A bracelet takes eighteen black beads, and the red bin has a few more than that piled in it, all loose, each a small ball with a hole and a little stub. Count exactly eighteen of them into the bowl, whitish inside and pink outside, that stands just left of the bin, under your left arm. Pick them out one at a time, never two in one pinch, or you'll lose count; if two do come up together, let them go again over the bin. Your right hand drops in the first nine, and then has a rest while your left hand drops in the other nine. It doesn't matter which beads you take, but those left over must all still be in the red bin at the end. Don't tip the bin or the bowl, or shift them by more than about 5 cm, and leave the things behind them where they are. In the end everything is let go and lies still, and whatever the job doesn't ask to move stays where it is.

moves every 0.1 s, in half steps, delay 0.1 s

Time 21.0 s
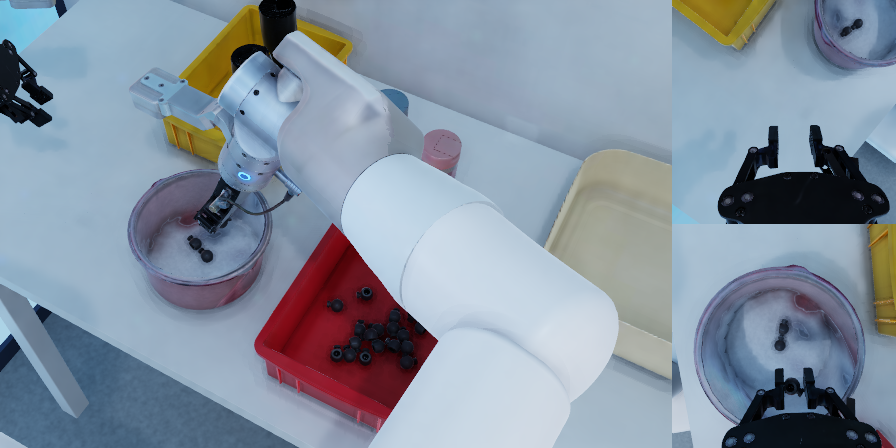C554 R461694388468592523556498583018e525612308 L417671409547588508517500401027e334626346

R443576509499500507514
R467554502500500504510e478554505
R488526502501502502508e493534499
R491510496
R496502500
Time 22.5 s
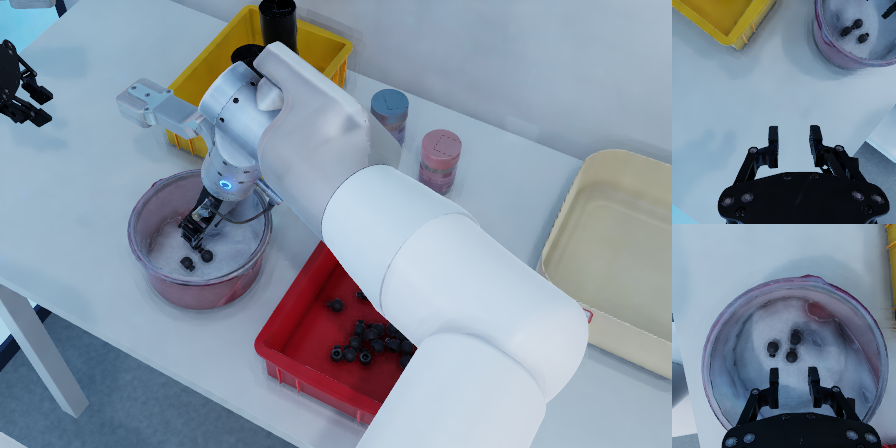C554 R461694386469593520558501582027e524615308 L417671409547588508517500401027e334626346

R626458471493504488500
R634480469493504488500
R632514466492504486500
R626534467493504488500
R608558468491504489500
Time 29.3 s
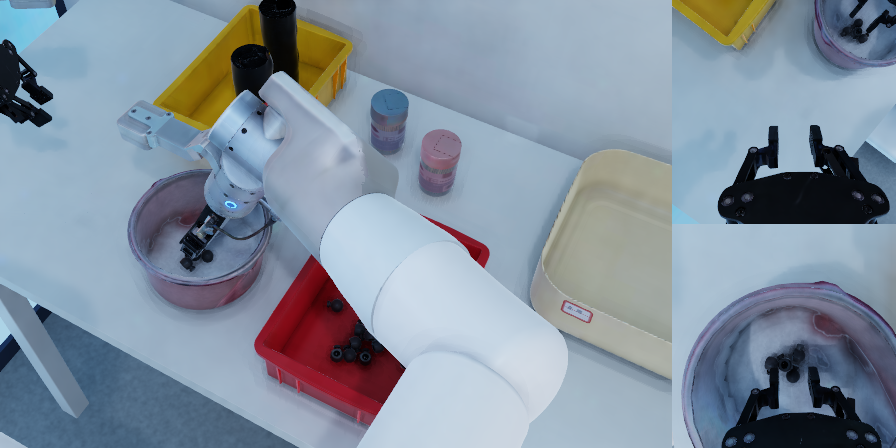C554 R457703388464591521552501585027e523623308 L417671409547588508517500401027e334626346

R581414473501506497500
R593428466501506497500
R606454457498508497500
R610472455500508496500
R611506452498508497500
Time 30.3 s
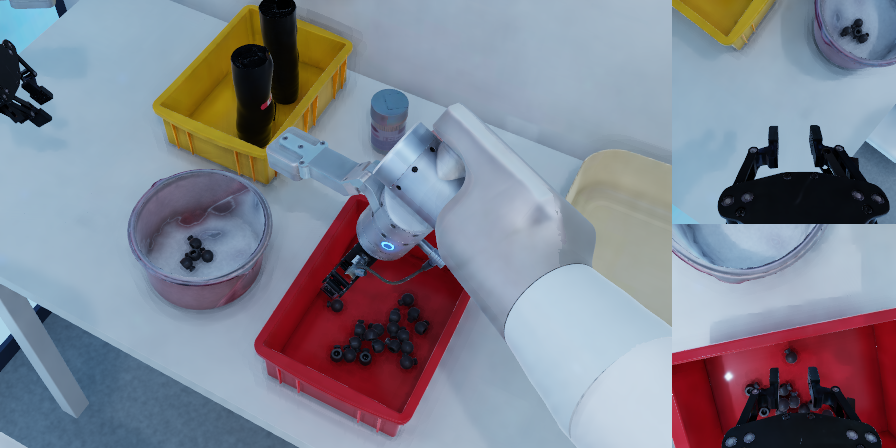C554 R500700369472594521561500579027e548614285 L417671409547588508517500401027e334626346

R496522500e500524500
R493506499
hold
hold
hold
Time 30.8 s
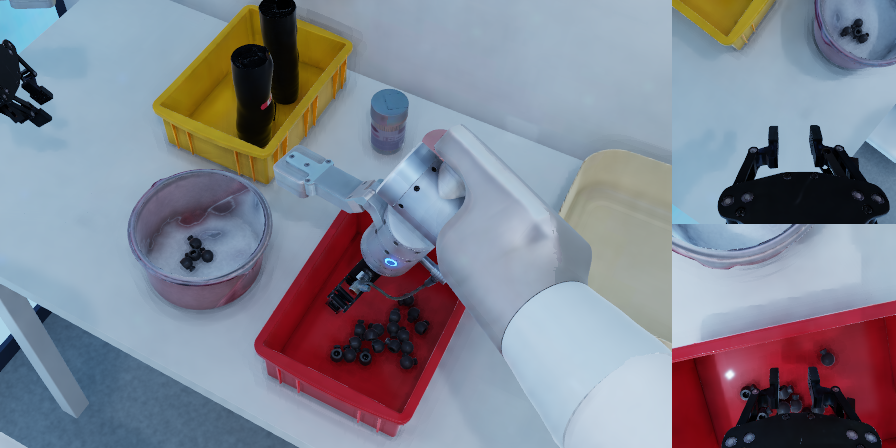C554 R500703369472594521562500579027e548618285 L417671409547588508517500401027e334626346

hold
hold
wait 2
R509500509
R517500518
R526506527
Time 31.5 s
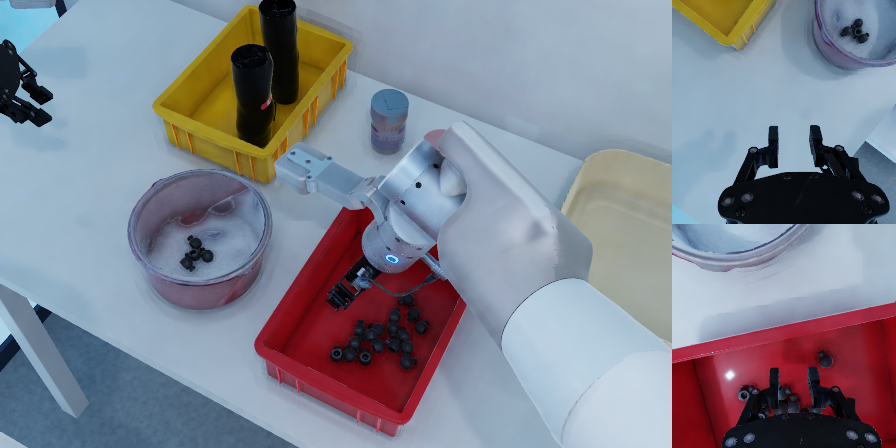C554 R501702370472593521561501579027e548618285 L417671409547588508517500401027e334626346

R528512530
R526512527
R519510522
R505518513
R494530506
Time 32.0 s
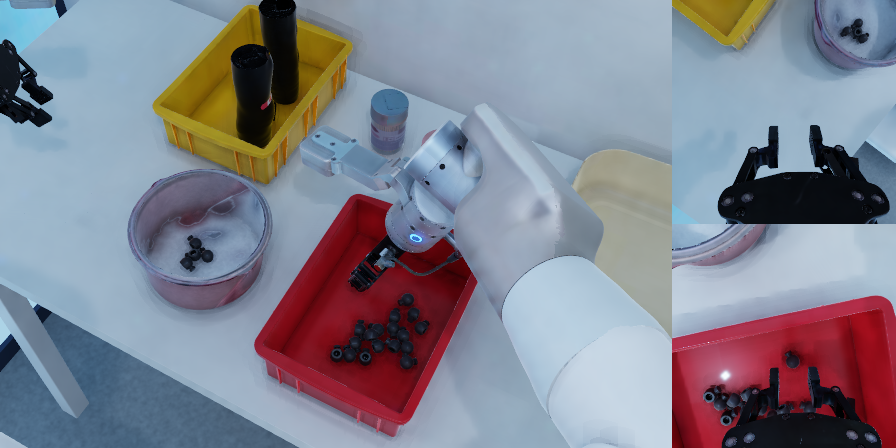C554 R506704377472593522561500579027e545618289 L417671409547588508517500401027e334626346

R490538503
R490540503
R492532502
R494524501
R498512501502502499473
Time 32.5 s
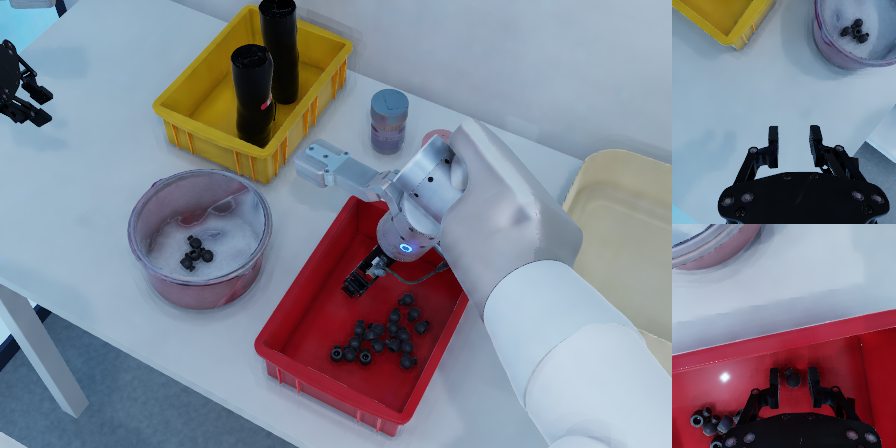C554 R504711379472593522561500579027e543622292 L417671409547588508517500401027e334626346

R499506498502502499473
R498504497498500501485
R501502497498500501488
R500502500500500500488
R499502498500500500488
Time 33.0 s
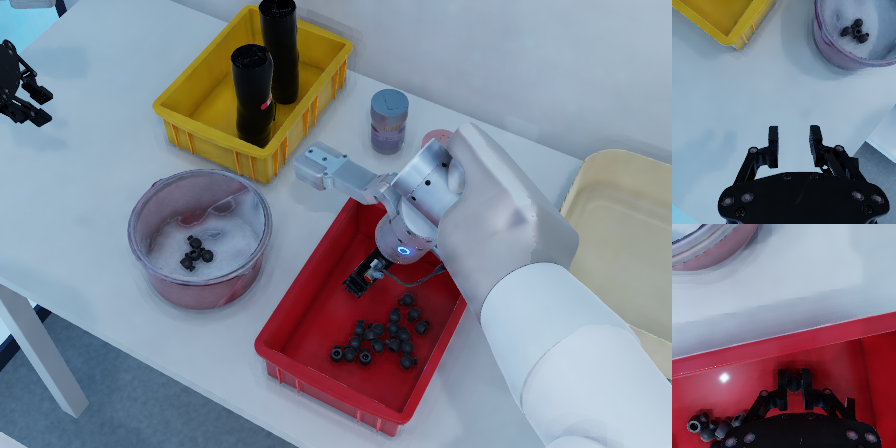C554 R504712379472594522562500579013e543622292 L417671409547588508517500401027e334626346

R506484494
R512466489
R524430486
R531406481
R528414489
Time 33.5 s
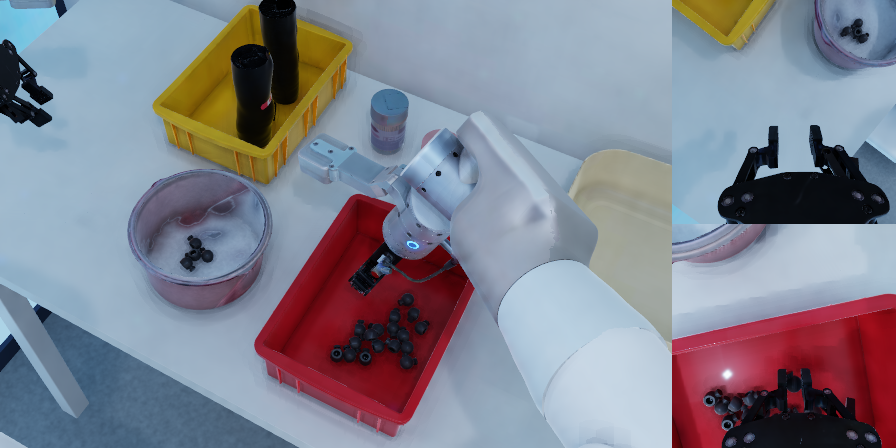C554 R507703375472594521562501579013e545618289 L417671409547588508517500401027e334626346

R521438493e517480477
R510470497e508496489
R503490501
hold
hold
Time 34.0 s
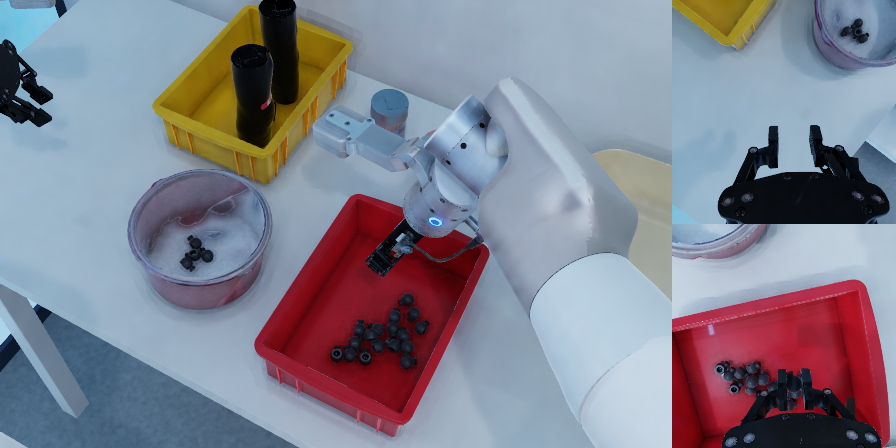C554 R510693374472594522562500579013e548613285 L417671409547588508517500401027e334626346

R480496504501498502490
R460494511501496502490
R421484519502490503490
R394476527504488507490
R378476531505486509490
R377482530504486507490
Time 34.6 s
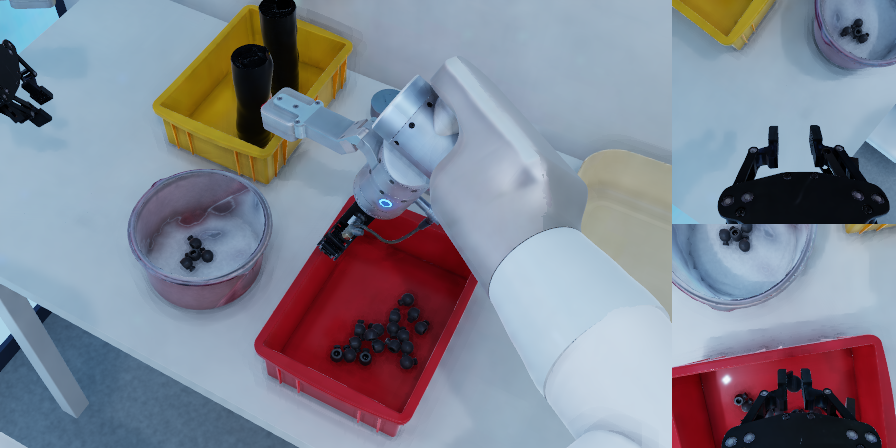C554 R491689379467592522556500583013e542615292 L417671409547588508517500401027e334626346

R377496530504486507490
R378506531504486507490
R382530527504486507490
R384546526504486507490e434552546
R403566519501486506490e435560536
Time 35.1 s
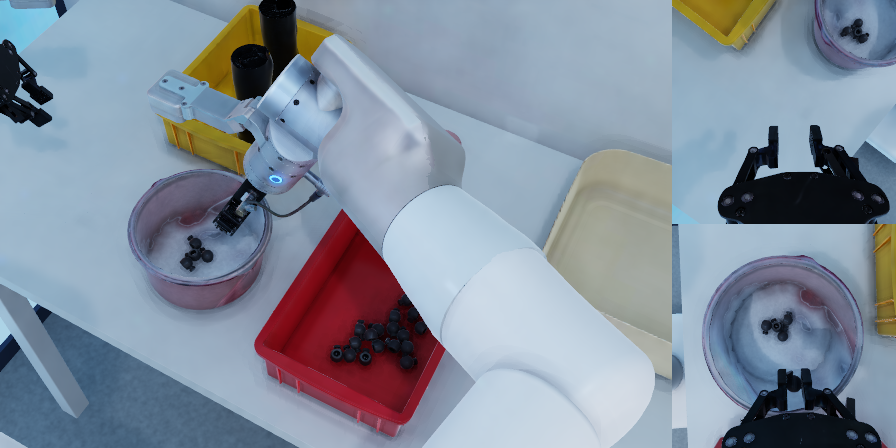C554 R465691386460589522547499588013e531619303 L417671409547588508517500401027e334626346

R415574515502488508490
R448562509501492506515
R470546500499494503515
R489522501500498500512
R495508498
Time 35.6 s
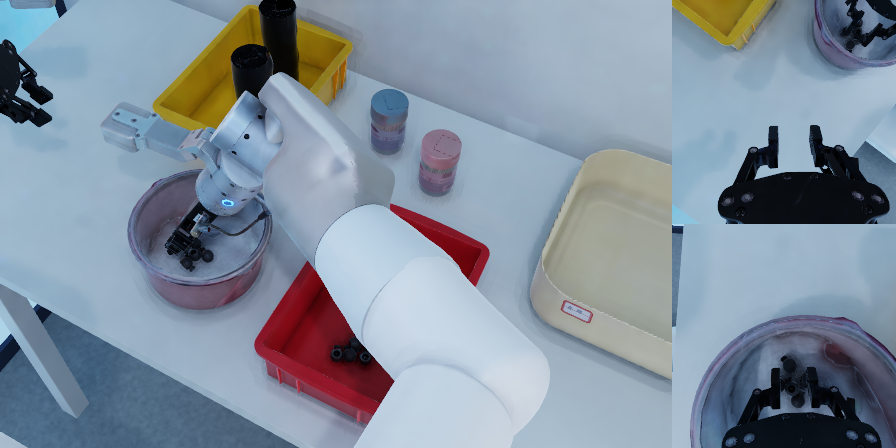C554 R450705389455587520540500592025e519629309 L417671409547588508517500401027e334626346

hold
hold
hold
hold
hold
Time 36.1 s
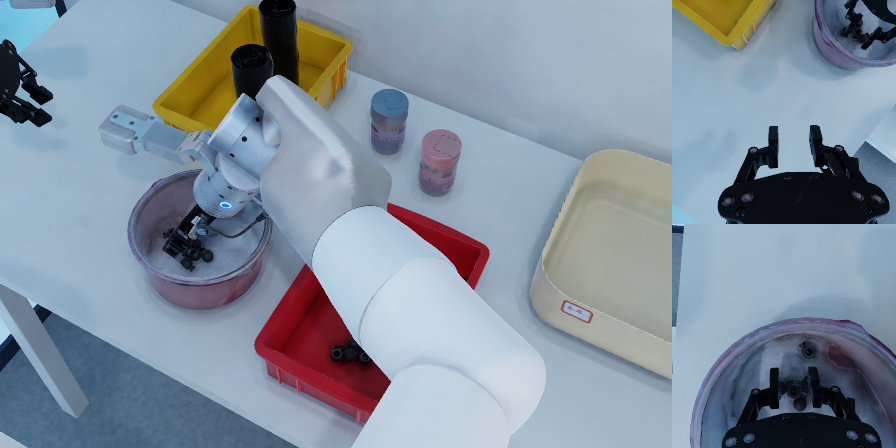C554 R450705389455587520540500592027e520629309 L417671409547588508517500401027e334626346

R508482493499498498500
R515462490499496498500
R547432474500492496500
R571414458499490494500
R594424448500488491500
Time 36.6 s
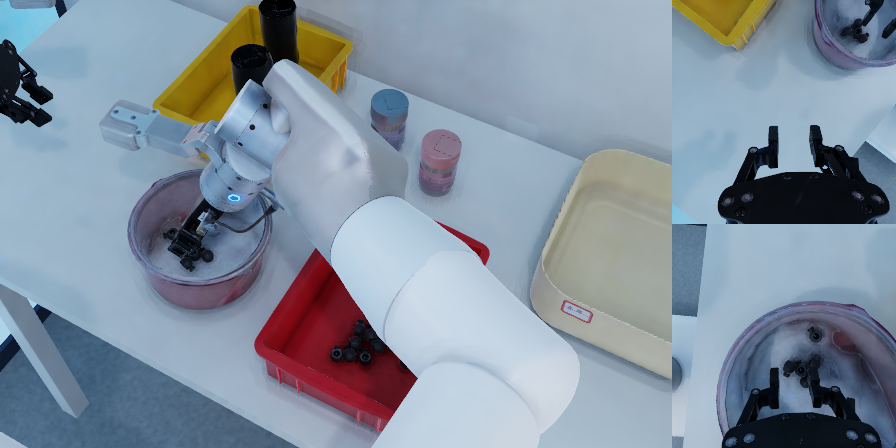C554 R457695383456588515534501594027e527623305 L417671409547588508517500401027e334626346

R606444439500488491500
R612472431500488491500
R614486430500490491500e573480425
R612512429498490492500e563494424
R605526430499490494500
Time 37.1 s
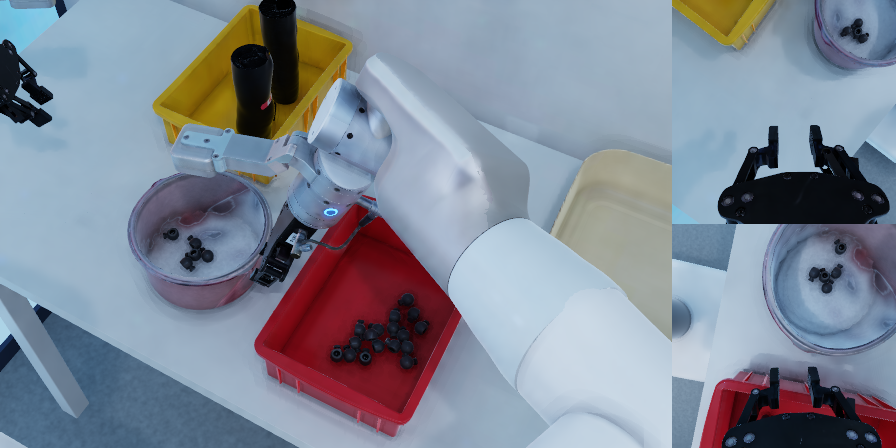C554 R481688367461591510523499597027e543614292 L417671409547588508517500401027e334626346

R595550436496490493500
R580564446496490493500
R549558464497494495500
R524544477
R507520492
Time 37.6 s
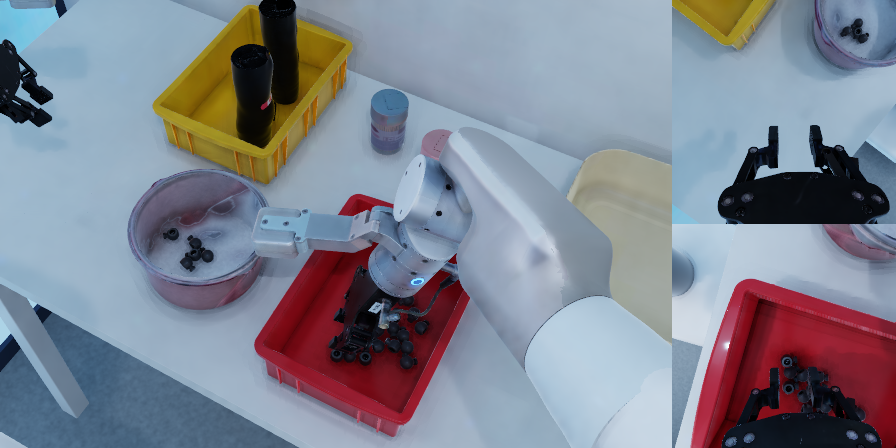C554 R499700355465594506515500599027e551616280 L417671409547588508517500401027e334626346

R504508495
hold
hold
R498518501500490500500
R494538501500482500500
R486544499497490499500
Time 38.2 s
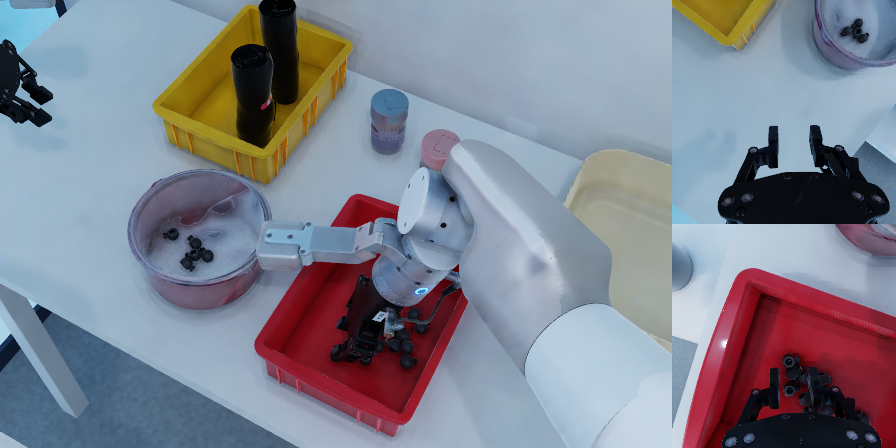C554 R500706354465594504508499600027e550618281 L417671409547588508517500401027e334626346

R486540499
R488528500
R492520498
R496508500500500500473
R498502501500500500473
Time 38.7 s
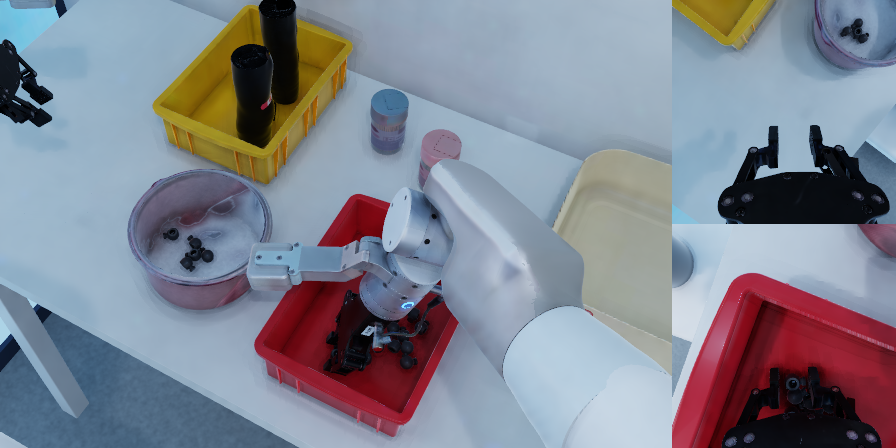C554 R497712354465594503508500600022e549621284 L417671409547588508517500401027e334626346

R501500502500500500483
R500500500500500500483
R500500500500500500483
R506482499
R513466499
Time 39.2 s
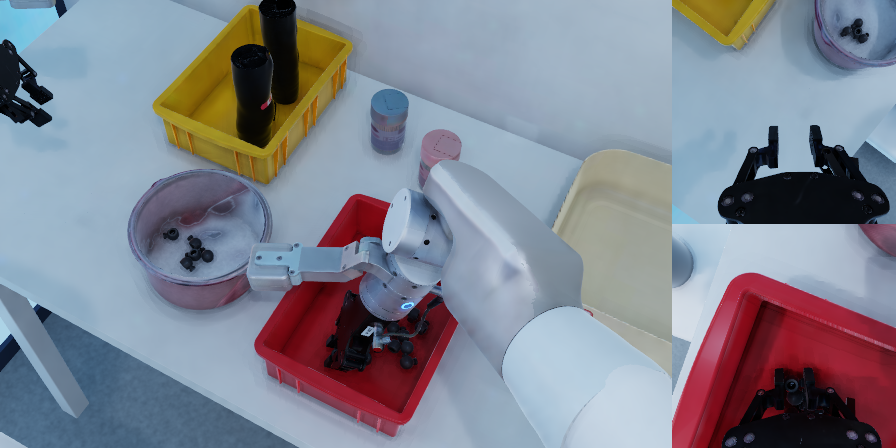C554 R497712354465594502508500600018e549620283 L417671409547588508517500401027e334626346

R528430501
R538402502
R533414507
R524438507
R510470501e502470495
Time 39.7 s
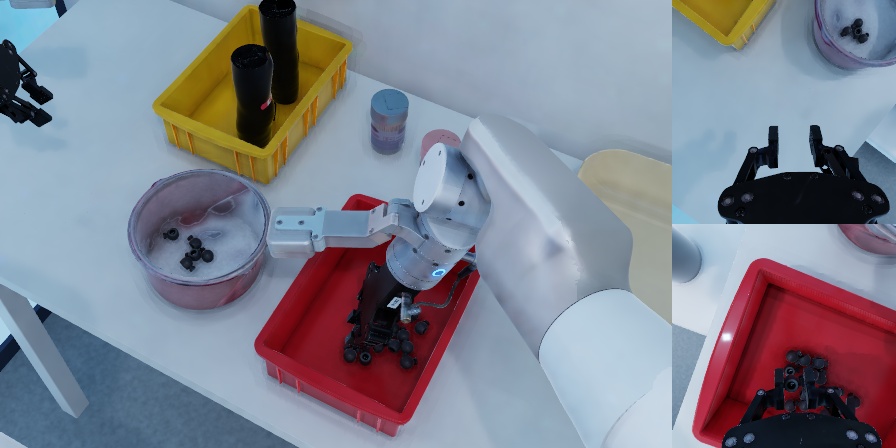C554 R504695353465594502508501600018e551613279 L417671409547588508517500401027e334626346

R505486504e500478500
R504498500
hold
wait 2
R483496514501504502490
R467496527501508502490
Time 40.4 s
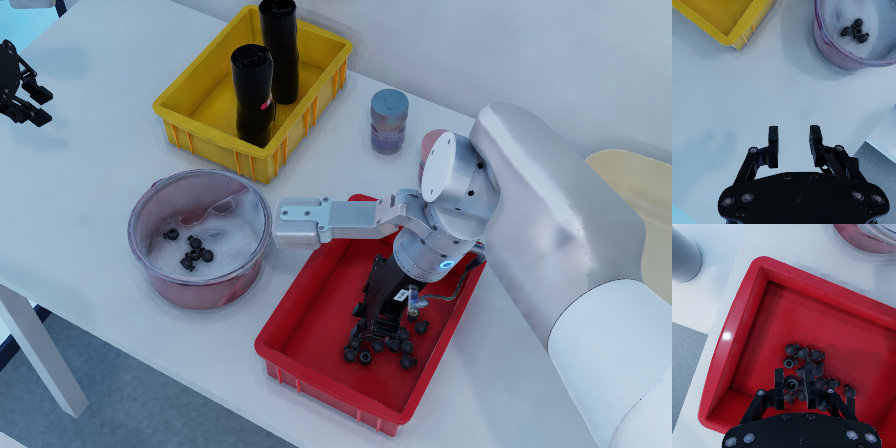C554 R504693354465594503509500600018e550610281 L417671409547588508517500401027e334626346

R436488549502518503490
R412480567502526503490
R399476574502526503490
R398478575503526505490
R396488576501526506490
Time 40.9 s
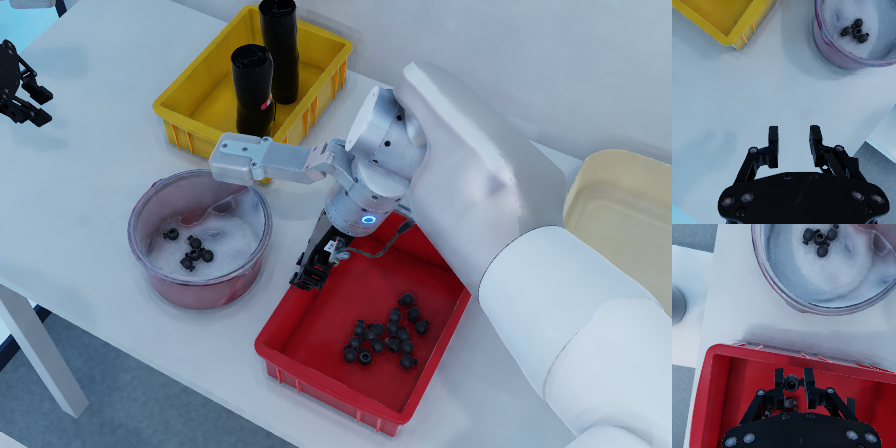C554 R486689369464593512529499596018e543612291 L417671409547588508517500401027e334626346

R395498574501526506490
R397524571501526506490
R403544568501526506490
R415568554498526505490
R427578541498524505490
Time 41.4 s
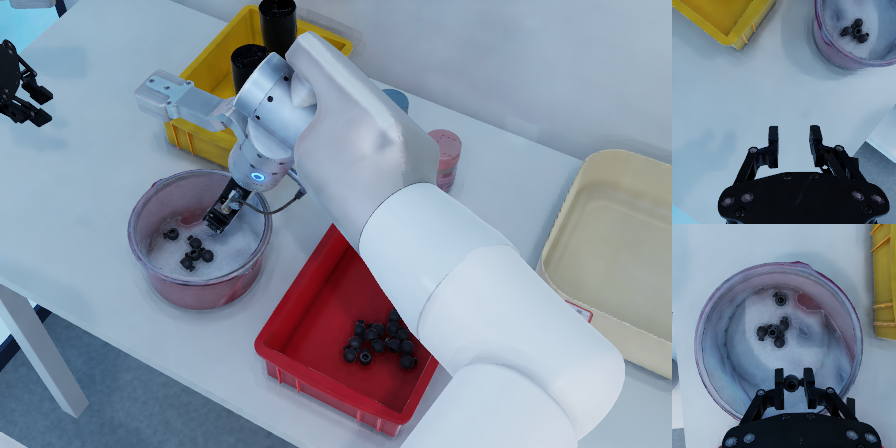C554 R463693389466591524552498585018e527621305 L417671409547588508517500401027e334626346

R451566523498516505514
R468544509498510505510
R487520505499506503508
R493508499
hold
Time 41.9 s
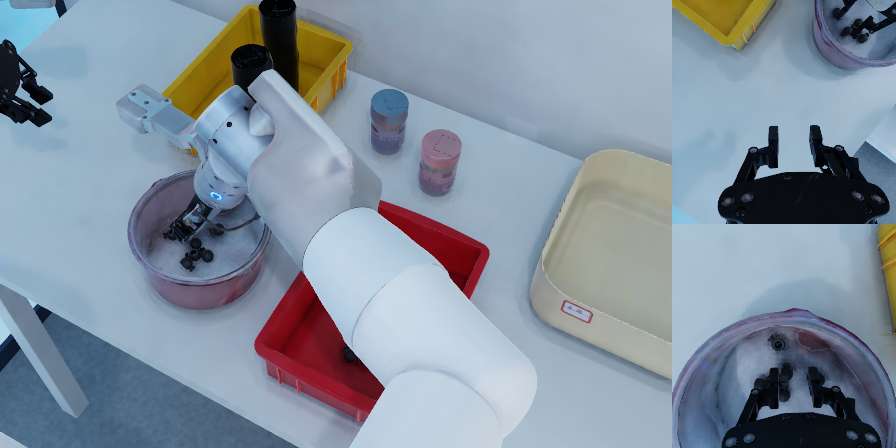C554 R454705394466590527561499579027e518632309 L417671409547588508517500401027e334626346

hold
hold
hold
hold
R508482498497506499500
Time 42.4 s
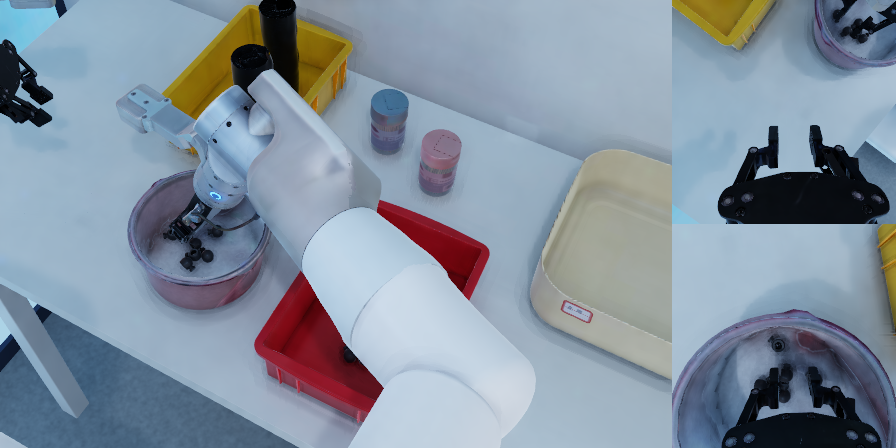C554 R454705394466590527562500579027e518631309 L417671409547588508517500401027e334626346

R513464495495512498500
R541434491493520495500
R564416483489528492500
R587426479489532492500
R598446475490530494500e559398479
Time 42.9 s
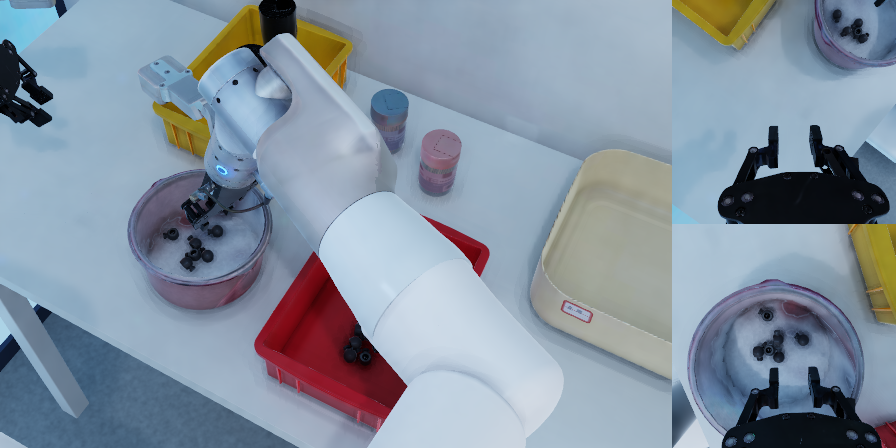C554 R463693390473593524574504567027e523627307 L417671409547588508517500401027e334626346

R629474469490532485500e560402469
R639486471490534483500
R628506468489534488500
R619518464488532491500
R617530463485532490500e529472470
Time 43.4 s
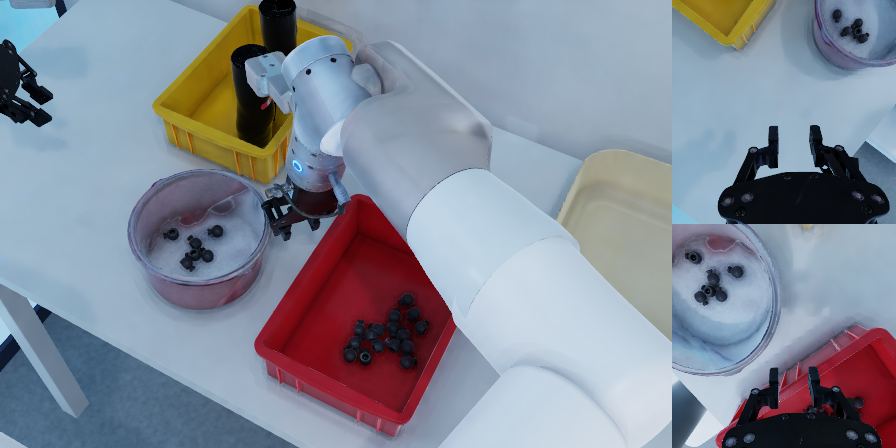C554 R493690380488598518592504539027e536611300 L417671409547588508517500401027e334626346

R615536464485532490500e521474477
R607540470490530490500
R599544472490530490500
R564540480492522493500
R536532487494514497500e492482507
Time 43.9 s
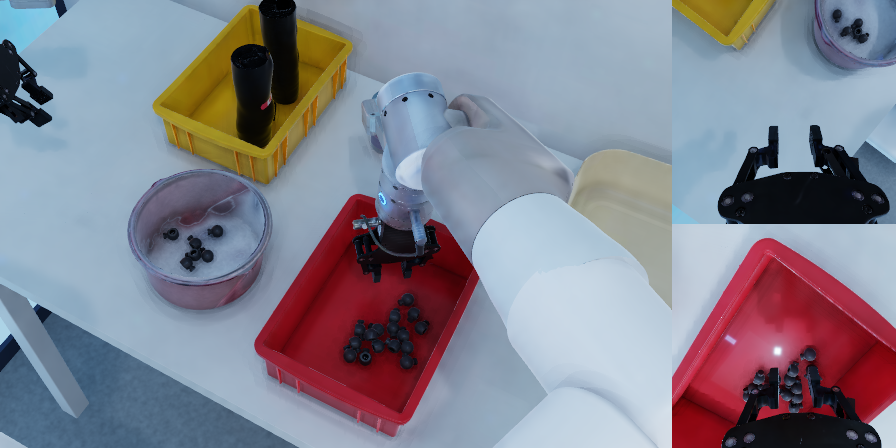C554 R515699373498599510599501516027e540609295 L417671409547588508517500401027e334626346

R515518494497506499500e490478508
R514500501
R505496502
hold
hold
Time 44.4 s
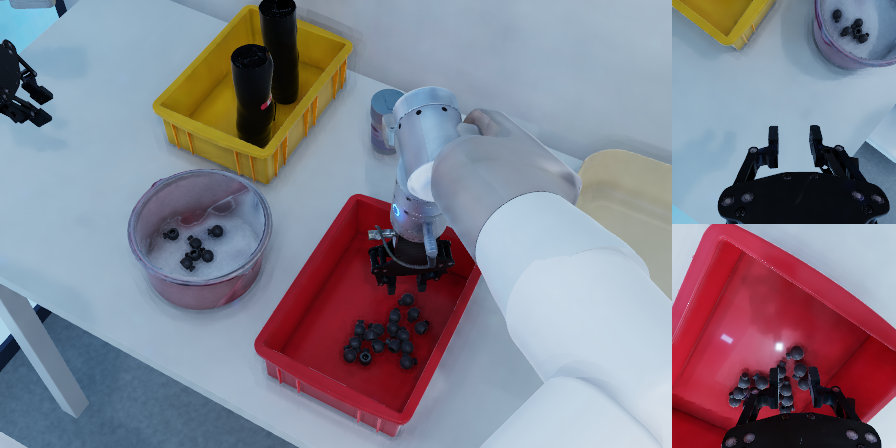C554 R518702372499600508599500512027e539607296 L417671409547588508517500401027e334626346

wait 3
R505522504
R507542508
R502550503
R498544501e481504520
R497532499e480490518
R503518501
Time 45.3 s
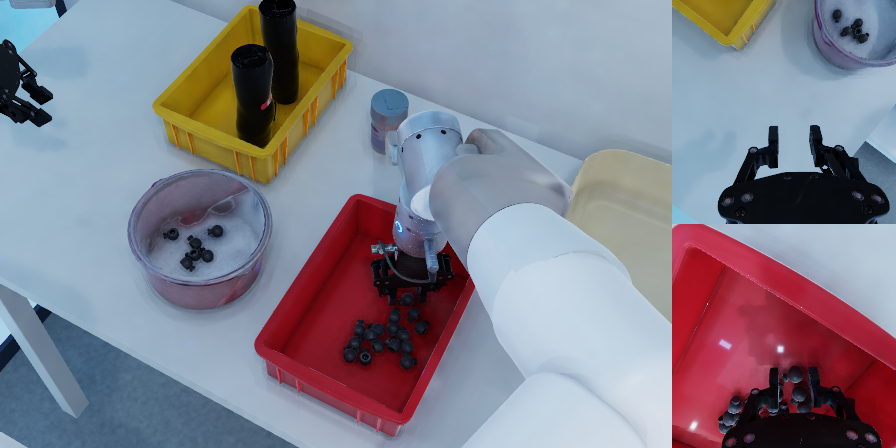C554 R519711373498600508599501512027e537610298 L417671409547588508517500401027e334626346

R501506502499500498473
R498504501500500500473
R497502499500500500483
R499502498500500500482
R499502498500500500482
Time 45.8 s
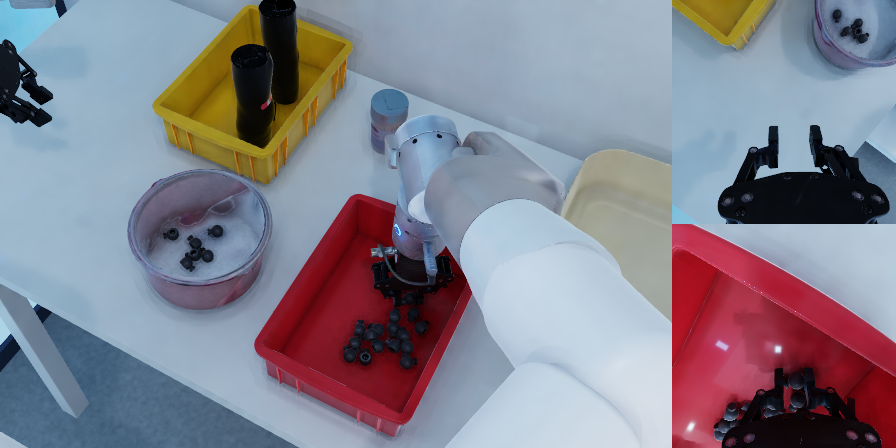C554 R519712374499600508599500512018e536609299 L417671409547588508517500401027e334626346

R501484497
R501466497
R503428496e500442491
R501402497e500422484
R507412501
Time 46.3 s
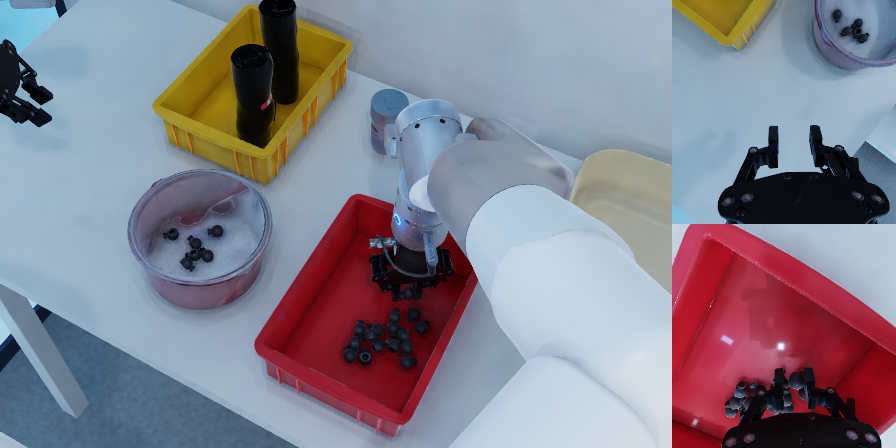C554 R518701372498600507599501512018e536602298 L417671409547588508517500401027e334626346

R507438501
R503472498
R503488501
Re495492503
hold
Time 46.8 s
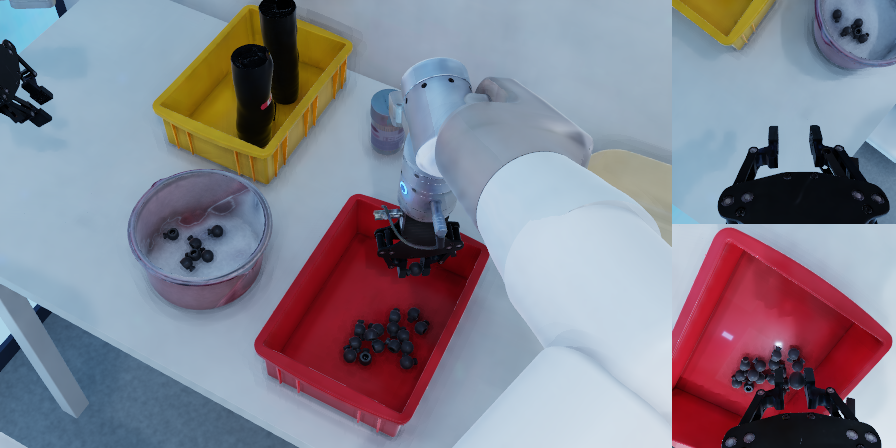C554 R519693372499600508599500512018e536595296 L417671409547588508517500401027e334626346

hold
hold
hold
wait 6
R479494507503496501490
R460486515505492502490
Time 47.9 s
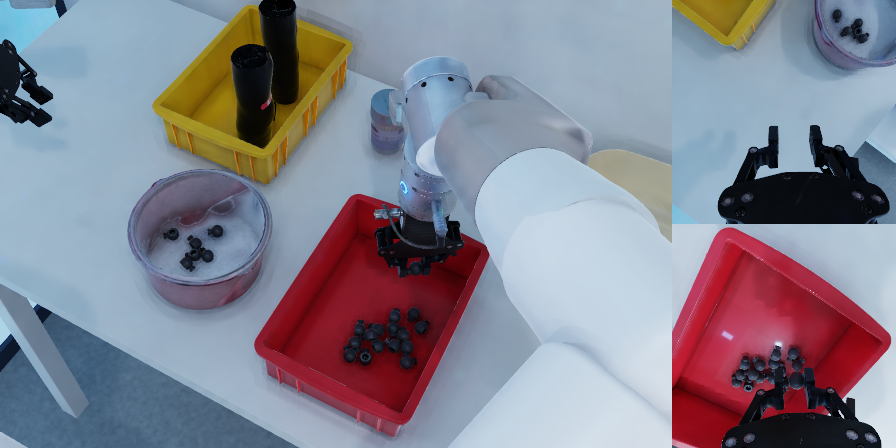C554 R519693372499600509599500512018e535594296 L417671409547588508517500401027e334626346

R421474530511486503490
R393466541516482505490
R374470545517480506490
R374476545517480506490
R371490544516480505490
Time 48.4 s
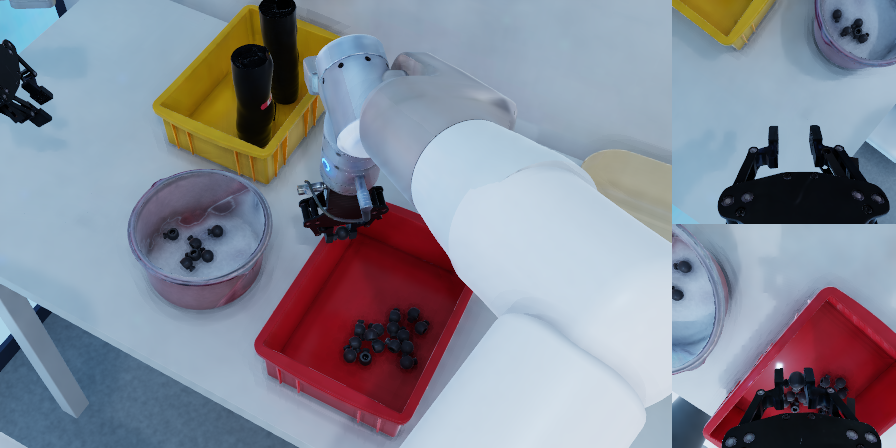C554 R496687381493598520597502525018e529592300 L417671409547588508517500401027e334626346

R371502544516480505490
R375528542516478505490
R378546540517480506490e464572538
R401572528513482507490e476592531
R418592518512484509490
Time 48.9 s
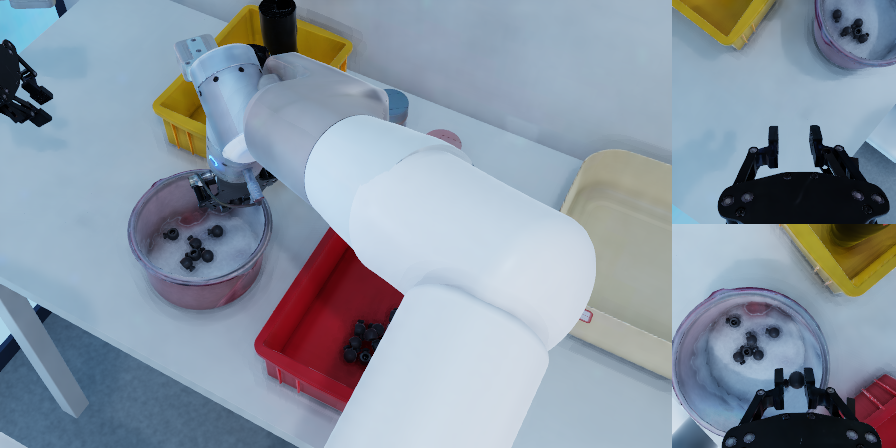C554 R466691393485593534591499542018e519600309 L417671409547588508517500401027e334626346

R451578507508488507514
R476558497502492503510
R496528500501498502507e503536501
R501512497e508524498
R499502498
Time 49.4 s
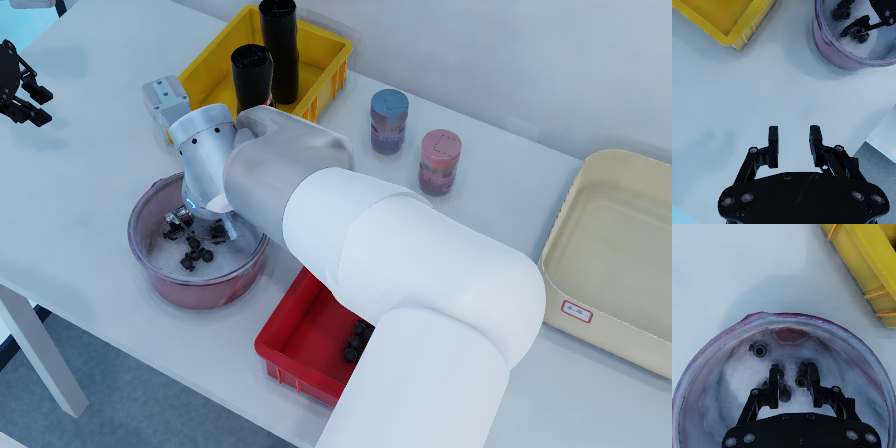C554 R456705395478590538587500549028e516613312 L417671409547588508517500401027e334626346

hold
hold
hold
hold
R510480497498496497500
R515460494494494494500
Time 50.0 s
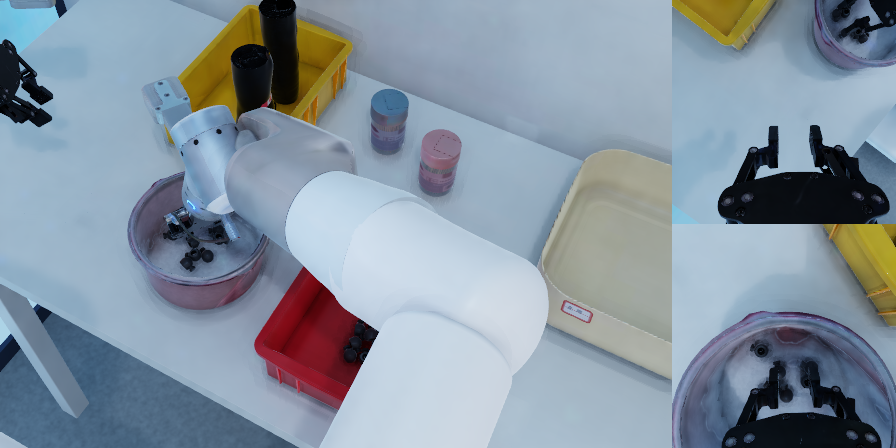C554 R457704394479591536586500550028e518611311 L417671409547588508517500401027e334626346

R542426488492486490500
R563408477491480489500e533438477
R596418472492482486500e545438466
R604440461489482488500
R618474453487480484500
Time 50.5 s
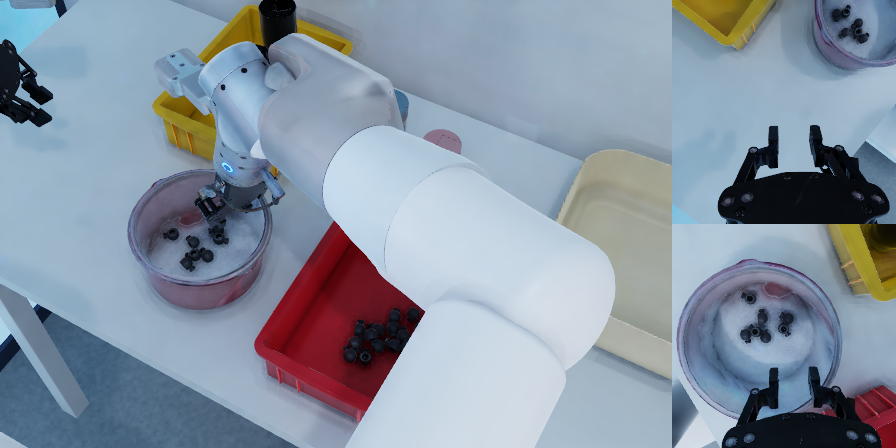C554 R471689387482595525578499563028e523601307 L417671409547588508517500401027e334626346

R622494453489480483500
R620516449487482484500
R619526450488482486500
R616538449488480486500
R613544449487480484500
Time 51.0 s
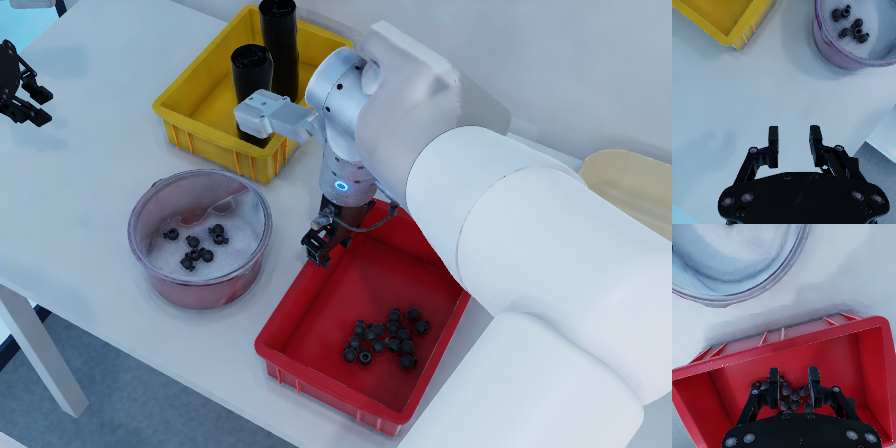C554 R500691374490599511564497577028e531592299 L417671409547588508517500401027e334626346

R604548452487482484500e528520484
R597546456488484486500e531532485
R562538468491490496500
R540526478494494497500
R519512489
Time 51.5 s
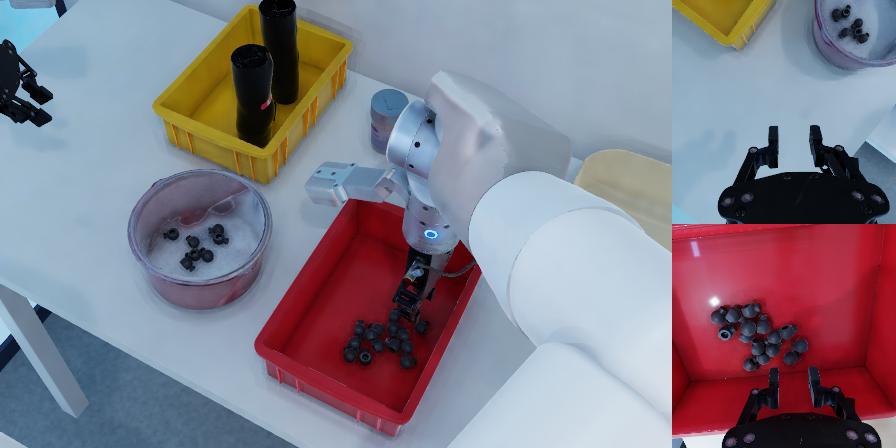C554 R522701364500600501551499586028e536595296 L417671409547588508517500401027e334626346

R507506496e507512496
Re507512496
hold
hold
hold
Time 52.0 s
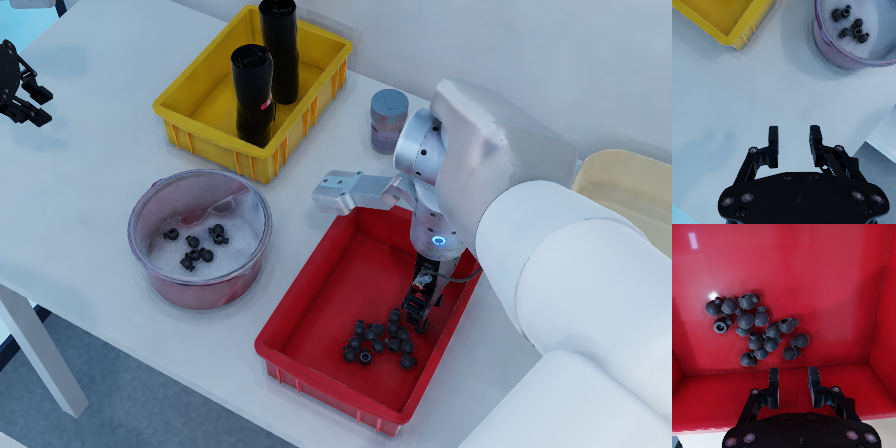C554 R523702363501600500551499586028e537597295 L417671409547588508517500401027e334626346

hold
R503520498500492500500
R505540497500484500500
R503550494497490499500
R500544496e508544502
R499532498e511540499
R494524497
